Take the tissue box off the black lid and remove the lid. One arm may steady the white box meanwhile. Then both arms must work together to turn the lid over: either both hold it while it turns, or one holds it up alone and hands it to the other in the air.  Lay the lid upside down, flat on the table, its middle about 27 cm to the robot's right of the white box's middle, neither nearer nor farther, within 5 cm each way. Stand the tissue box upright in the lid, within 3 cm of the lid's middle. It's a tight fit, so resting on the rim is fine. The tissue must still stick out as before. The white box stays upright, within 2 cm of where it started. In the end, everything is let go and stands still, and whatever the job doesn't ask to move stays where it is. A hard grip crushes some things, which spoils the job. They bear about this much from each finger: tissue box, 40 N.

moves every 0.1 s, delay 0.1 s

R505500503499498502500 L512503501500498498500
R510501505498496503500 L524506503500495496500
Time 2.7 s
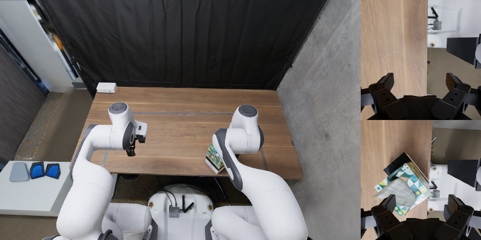C556 R561735365502600502500502400085e560652246 L439736368500600501495501400085e434652249

R516501508496494505486 L538509504500492494486
R520502511494492507486 L548512506500490493486
R517503510494493506489 L542514505500492494489
R517503510493492506487 L543516505500491493487
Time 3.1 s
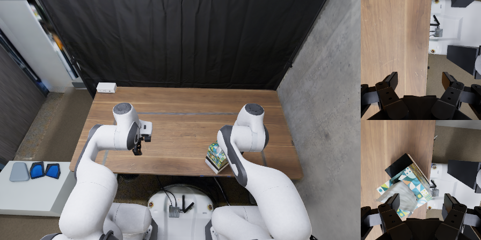C556 R566735367497600501505501400071e561651249 L449736369505600502502502400071e434651250

R516503510492491506489 L544517505499490492489
R517503510492490507492 L549518505499489492492
R512502508493492506500 L537515504499491494500
R510504510493492507490 L538515503499491494490
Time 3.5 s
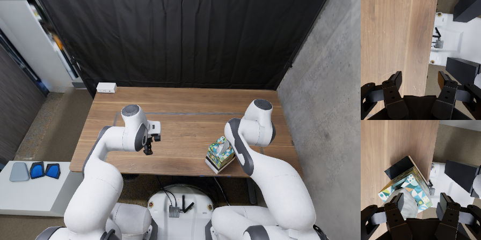C556 R573736370492600495513496401059e563648256 L463740370512599502511501401059e434650253

R509505512493491508490 L541515502499490493490
R509506514492491508493 L545516502500489492493
R510509517492490509493 L549518499500488491493
R509512520491489509492 L551519497499487491492
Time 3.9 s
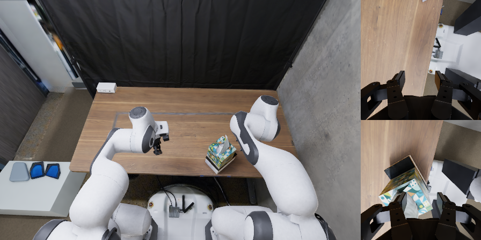C556 R576737373487599491519494402048e565646264 L473742370518598504518501402048e434649255

R509514522491489510494 L551519496499487490494
R506511517492491508500 L536515497499490493500
R505513519492491508492 L536515496499490493492
R504514520492491508492 L538516495499488492492
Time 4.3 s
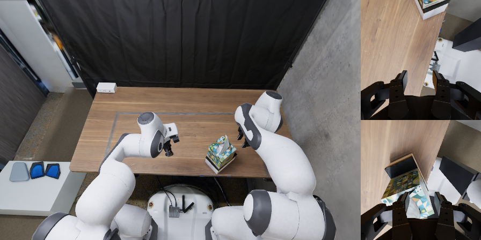C556 R579741378481597484528490405040e566644276 L486745369525597506528499404040e434648257

R504516523492490509495 L545517494499487491495
R503513519493492507500 L535516494499490493500
R503515519493491507494 L536517494499490494494
R502516519493491508493 L538518494499489493493
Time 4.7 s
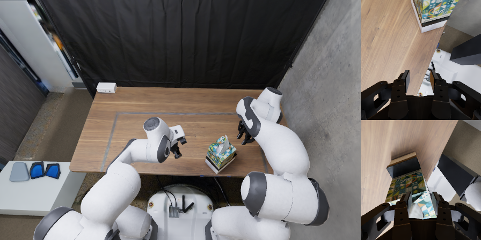C556 R580745383476595478536488407034e566644287 L497748367531595509536496407034e434648259

R501517519492490509494 L543519494499488492494
R501520519492490509500 L546521493499488492500
R500523519492490509500 L547523493499488492500
R499525519492490509500 L548524493499488492500
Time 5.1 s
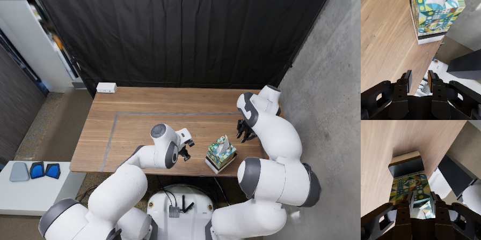C556 R580750388472592471544486411028e566646299 L509752365538592513545494411028e435647263

R499519514494492507500 L534520495498491494500
R499519513494492507500 L533521496498491494500
R498517511494492507500 L533519498498491494500
R498516510494493508500 L535518498498491494500
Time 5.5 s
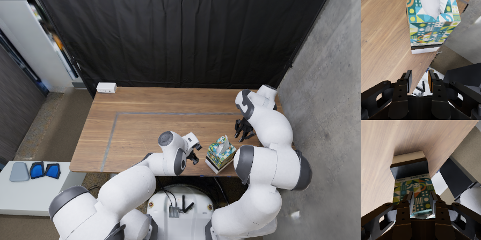C556 R580756392469589465552484416028e566649310 L519756363542589516552491415028e438645269

R499514508495494507500 L531516498498492495500
R499513507496495506500 L528515499498493496500
R500511506496496505500 L524513500498494496500
R500509505497496505500 L522512500498494497500
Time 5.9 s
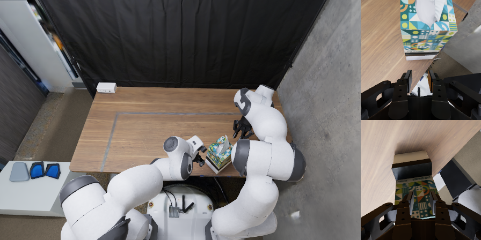C556 R579760394468586461556484419028e566652316 L526759361545587518556488418028e441645275

R500507504497497505500 L519511500499495497500
R499506504497497505500 L517510500499495497500
R499505503497497505500 L516509500499496497500
R499505503497497505500 L515509500499497498500
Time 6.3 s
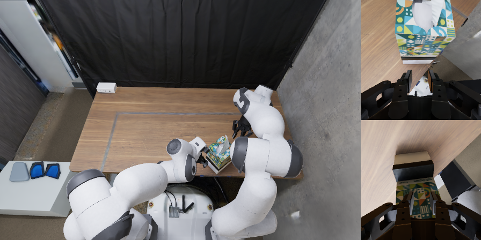C556 R579762395468585459558484420028e565653319 L530761361547586519559486420028e443644278

R499506503497498505500 L514509500499497498500
R499505502498498504500 L513509500499497498500
R500504502498498504500 L510508500
R499502501498499504500 L507507501
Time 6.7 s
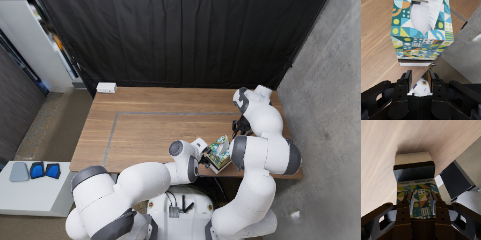C556 R579763395467584457560484421028e565654321 L533762360547586520560485422028e444644280

R499501501498499504500 L505506501
R499501500498499504500 L504505501
R499501500499499503500 L504505501
L504504501
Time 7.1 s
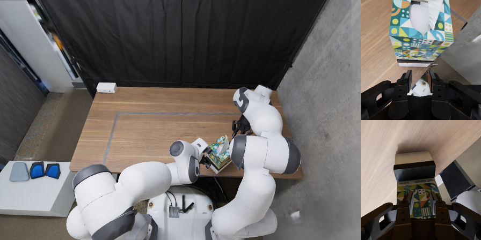C556 R579763395466583457560484422028e566655322 L533762361548586520561484422028e445644282

L504504501
L503503500
L502502500
hold
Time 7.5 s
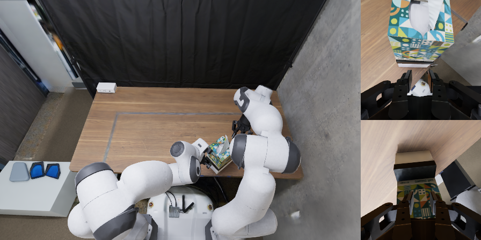C556 R579764396465583456561485422028e566656323 L534763361548586520561484422028e446644283

hold
hold
hold
R494507493 L505507506
R488515487 L511515511500501500500
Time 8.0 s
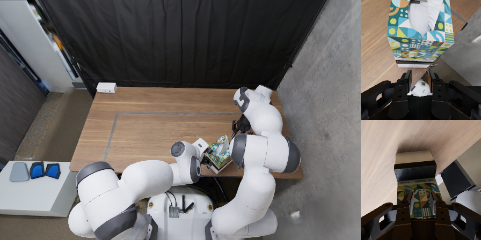C556 R579764396465583456561485422028e566656323 L535763361548585520561484422028e447645285

R484519484 L516519514
R482522482 L519522516
R484518485 L517518515
R486513487502502499500 L515514513
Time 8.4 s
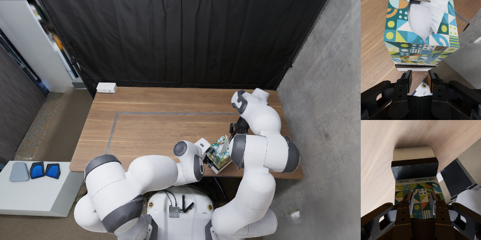C556 R574769392464581454562484423028e566656323 L539768364548586520560485422028e450646291

R488507489502502498500 L512508511
R490503490503502498500 L510504510
R490501490503502498500 L509501509
R490500490503502498500 L508500509
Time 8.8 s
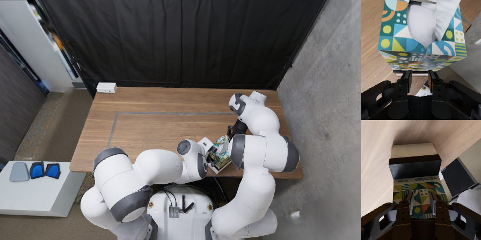C556 R572770390464581453562484423028e565655323 L542770366548585519560484422028e454647296

R489500489503502498500 L508500509
R488501489503503497500 L508500510
R486501488503503497500 L509501511
R485501486503503497500 L511501513
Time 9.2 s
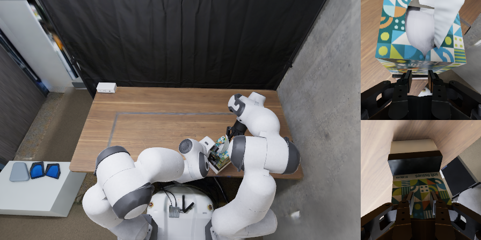C556 R571770389464581454562485423028e565654321 L544770367548585519559484421028e455647298

R482501482502502498500 L513500514
R478501479 L516500516
R478501478 L515500515
R478501478 L515500514
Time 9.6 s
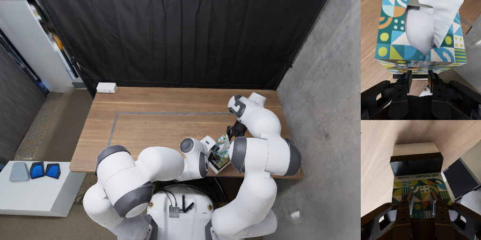C556 R571770390464583458561486422028e565653319 L544770368547586519560485421028e455648298

R477493477 L515492514
R477485477 L515484513
R479476479497502500500 L516474516500501499500
R480468481496503500500 L516464518
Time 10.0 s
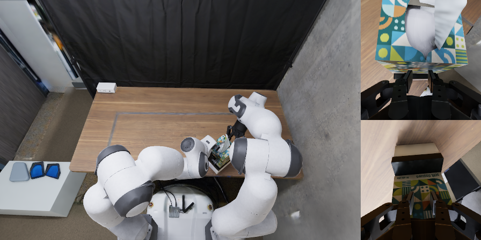C556 R571768391464584460560488421028e565652317 L544770369546587519560486421028e455648299

R485469487495506500500 L519460527500505498500
R491472493494509500500 L523457535501508497500
R497483502494512501500 L526462546501511496500
R500493509494515501500 L528468554502514497500
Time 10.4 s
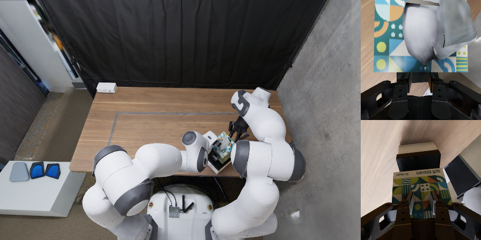C556 R574759394463585463555488417028e566651315 L547765373547587514554484417028e454648300

R496500508494514502500 L526476551502513497500
R496506513494515503500 L528482555502514497500
R496508516493516503500 L529487558502515498500
R492507512493514503500 L528487552502512498500
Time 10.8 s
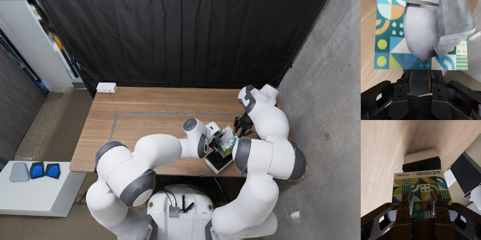C556 R580758400458586470542489410028e567653318 L550763384549587508542484411028e455650307

R493506515493514503500 L530487554502513498500
R493505518493515503500 L532487555501514497500
R491504515493514503500 L531486551501513497500
R492503518494515503500 L532486554501514497500
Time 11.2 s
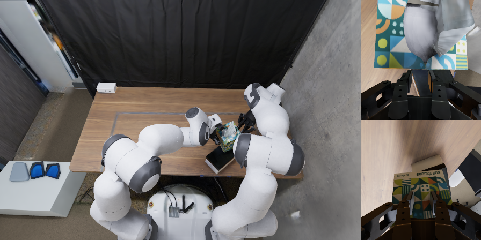C556 R586759408454585475530489405028e569656323 L554764396550587501530484406028e458654317

R492503521494516504500 L534487555501515498500
R489503517494514504500 L532487548501513498500
R489504520494514504500 L534488549501513498500
R489506522494515504500 L535490550501514498500
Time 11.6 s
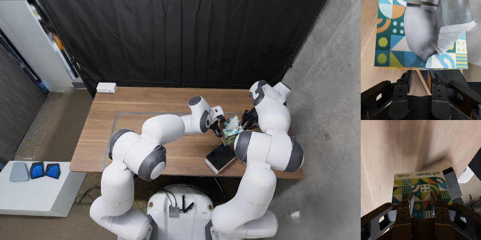C556 R591760415451585482516489402028e572659328 L558764407550587494516484403028e461661327

R486505519494513504500 L533490545501512498500
R486513520495513504500 L534499545501512498500
R485521521495513504500 L534508544501512498500
R481519515495510504500 L530506534501509498500
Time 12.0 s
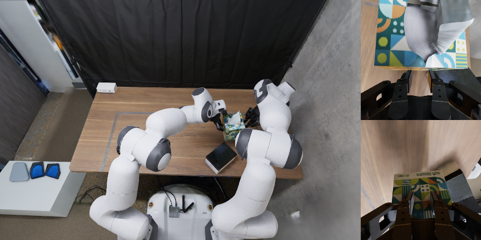C556 R596762421448585488504488401028e574663332 L562766418548587488504484401028e464670336

R479528513495508503500 L529515529501508497500
R477532511496507503500 L527519524501506498500
R475534510496506503500 L525520522501505498500
R473527507497505503500 L524512518501504498500
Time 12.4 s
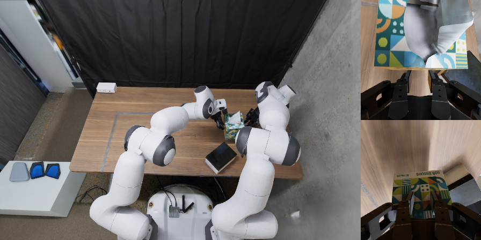C556 R599771424447585491497487401028e575667336 L564775424548586484497483401028e468680343

R473523505497504503500 L523508515501503498500
R472519504497503503500 L523503513501502498500
R472516503497503504500 L522501511
R471514503497502504500 L522499510
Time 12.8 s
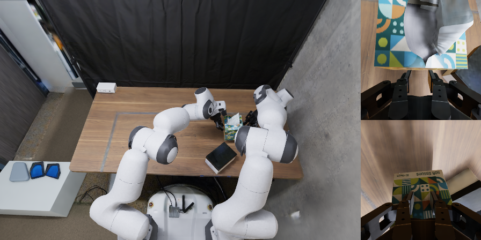C556 R600778426447585492494487401028e576670339 L565782426548586482494483402028e469686347

R471513502497502504500 L522497509502501499500
R471512502497502504500 L521496508
R470509501498501504500 L521492507
R470508501498501504500 L521492507
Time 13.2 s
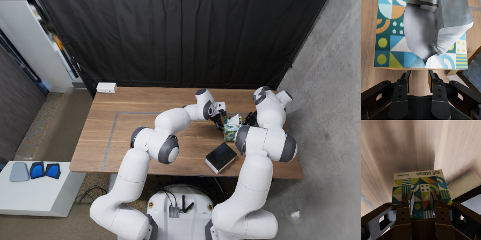C556 R600781426447584492493486401028e577672341 L566785427547586482493483402028e470689348

R470509501498501503500 L520492507
R470509501498501504500 L520493507501500498500
R469507501498501504500 L520491506
R469505501498500504500 L520489505
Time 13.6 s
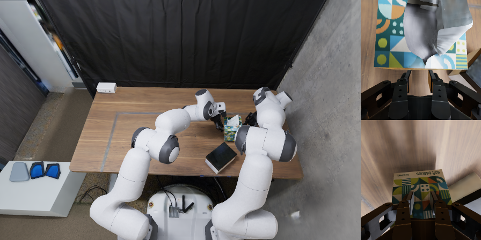C556 R600783427447585493492486401028e577673341 L566787428547586482492483402028e471691349

R469503500498500504500 L519486505
R469502500498500504500 L519485504
R469502499498500504500 L519484504
R469502499498500504500 L519484504
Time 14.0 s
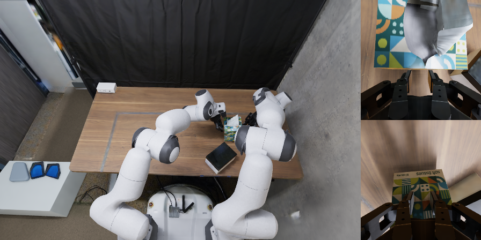C556 R601783427447585493492486401028e577674342 L566788428548586481492483402028e471692349

R469502499498500504500 L519484503
R469502499498500504500 L519484503
R469508499498500504500 L519487503
R469514499499500504500 L519489503502500499500
R468519499500500504500 L519490504503500499500
R469523500500500503500 L520491504504499499500
R469522500500500503500 L521492504503499498500
R469519499500500503500 L521493502503499498500
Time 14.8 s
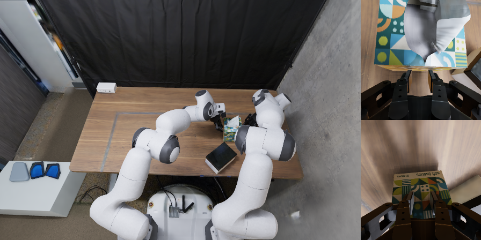C556 R601788427447585493492487401028e578675343 L566789429547586482492484402028e471693350

R468514499500500504500 L521494501503500498500
R468510499500500504500 L521494501
R475506499500500504500 L515492501
R481505498500500504500 L508491500
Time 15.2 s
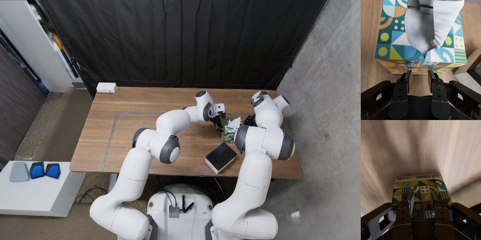C556 R601791427447584493491487401028e578677344 L566791429547586483491485401028e471693350

R489505498500499503500 L501491500
R496504497500499503500 L493491500
R504503497 L486489500
R511502497 L478488500
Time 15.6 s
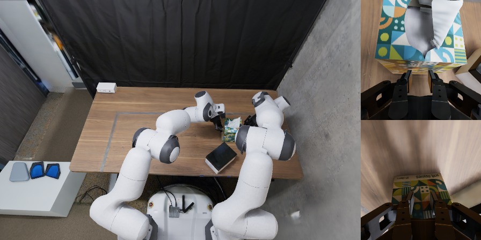C556 R601791427445583494491487401028e579677344 L566791430549586484491487401028e470693350

R516494498501500501500 L473478498496498501500
R520485500504501500500 L470468496493498502500
R522476499507502500500 L468459491488497502500
R521469497508502500500 L467454487484496502500
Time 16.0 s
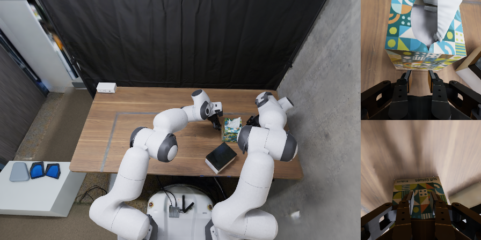C556 R606790427444583496491489401028e581676343 L561787432550585482492484402028e467691350

R522462489511503500500 L467458482479494503505
R521458481512503499500 L467463479476492504505
R514468479510503499500 L475474483481494504500
R510471471510504499500 L478483480480493504506
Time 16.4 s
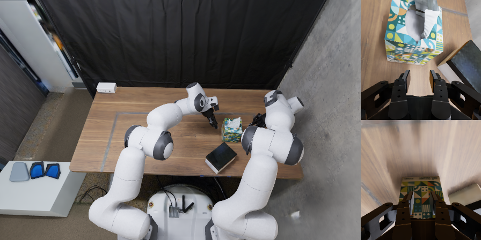C556 R614779425444583505489499401028e583671338 L554777428550581469496466406033e463687351

R508474466512504499500 L480489476478493504506
R504481470510504498500 L483491480482494503500
R503481463511504498500 L482493481482494503505
R501481457511505498500 L482494480480493503505
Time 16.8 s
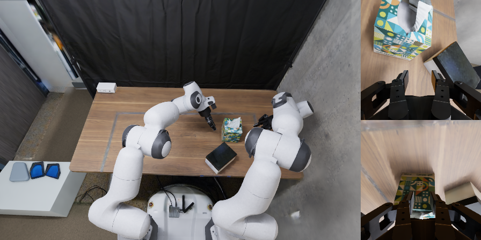C556 R617773418444581514487508401028e582664330 L551776423551576459501452412040e461687351

R499483458511504498500 L482495480481494504500
R499481453511505498500 L481496479479494504505
R499480450512505498500 L481496478478493504505
R498483455511505498500 L483495480480494503500
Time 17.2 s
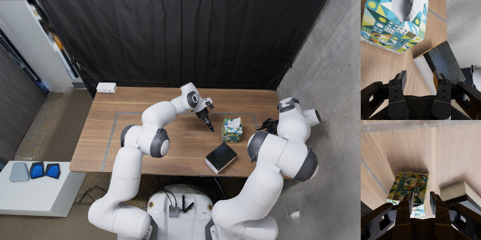C556 R618768408445580524484518403028e581657319 L548776417552569449506437422049e459689353

R498482452512505498504 L482496480479494504505
R498482451512505498500 L482497478478494504505
R498485456511505498500 L483497480480494504500
R498483454511505498500 L486501479479494504500
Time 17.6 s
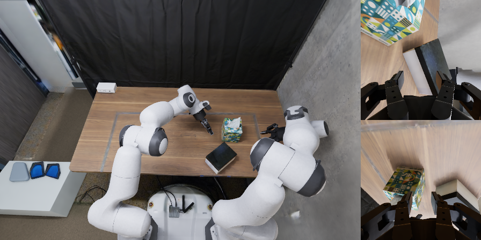C556 R619763397446577534481528406032e578651307 L545777413554560440510425434054e457691354

R498483452512505498500 L489505478478494504500
R497484455511505498500 L490506479479495504500
R497483453512505498500 L494513479479495504500
R497483452513505498500 L497517479478495504500
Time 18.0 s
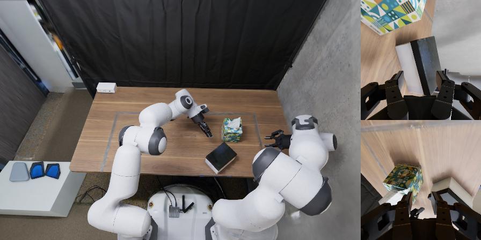C556 R621758386447574543479537410032e575647295 L544781408556550434515416449054e456695357

R496486458511504499500 L498515482481496503500
R495487461510504499500 L499514485483496503500
R494489466509504499500 L498511489485497503500
R493491469508503499500 L497507492486497503500
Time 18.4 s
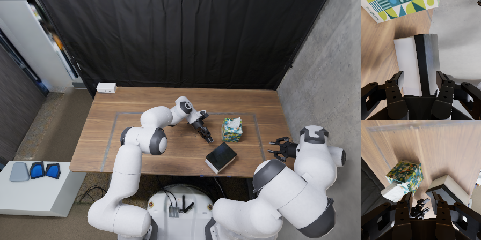C556 R622753376449569552476546415032e572645284 L546788402558541430517409462054e456700359

R492494474506503499500 L496503495488498503500
R492496477505502499500 L495499497490499503500
R492497480504502499500 L495496498492500503500
R493498481504501499500 L494494499493500503500
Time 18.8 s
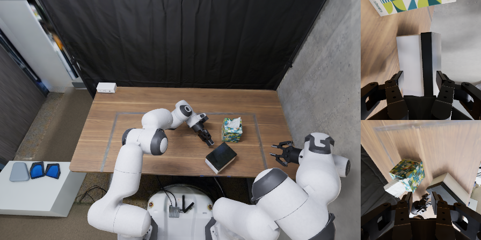C556 R622751371451566556474551418032e570644278 L547792401560537429519407468054e457704360

R493499482503501499500 L494494499493500503500
R493500482503501499500 L494494499493500503500
R493500482 L493494499494500503500
R493500482502501499500 L493493499494500503500
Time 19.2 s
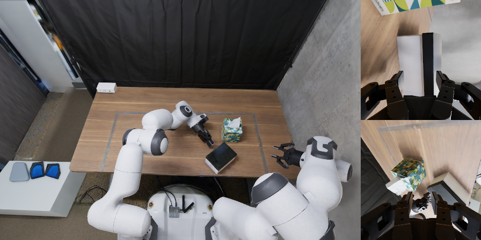C556 R622749368452565559474554420032e568644274 L547793400560536428519407470054e457705360

R492501485 L493492499495501503500
R492503487 L492492500495501503500
R491504488 L492491500495501503500
R492505489 L493494500496500502500
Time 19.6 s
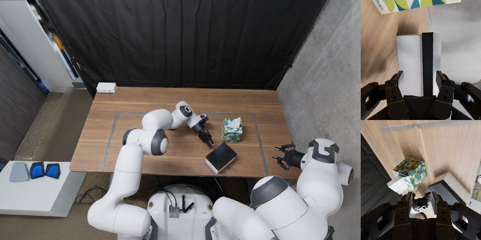C556 R622748367452564561473555421032e567645272 L547791400560534427520406472054e456705360

R492505489 L494497500
R493505490 L496500499
R494504491 L498501498
R496503495 L499502498
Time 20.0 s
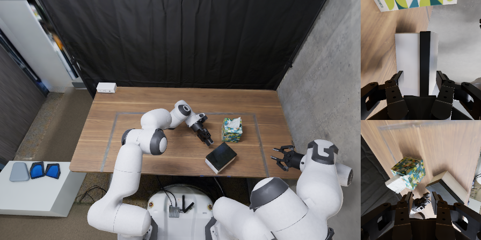C556 R621749365452564560473554420032e567645271 L545790401560533427521405475054e455705360

R498502498 L499502498
hold
hold
R501501502
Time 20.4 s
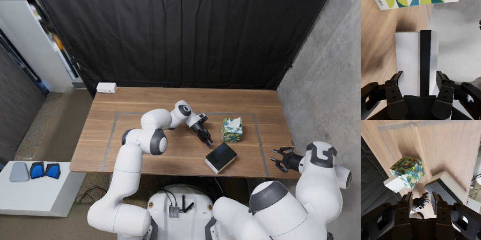C556 R620749364453564560473555421032e566645269 L545791400559533427521406474054e455706360

R501501502
R501501502
R501501502
hold
hold
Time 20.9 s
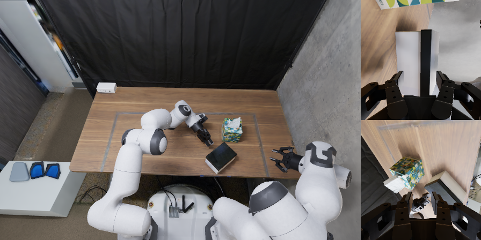C556 R620749364453564560474555421032e566645269 L545791400559533426521406474054e455706360

hold
R502500501
hold
hold
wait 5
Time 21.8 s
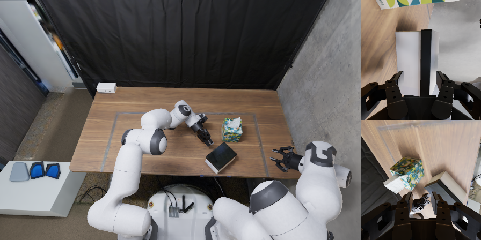C556 R621750364453565560474555421032e566645269 L545791400559533426521406474054e455705360

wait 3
L507499493
L512498487
L515497482
L515497480
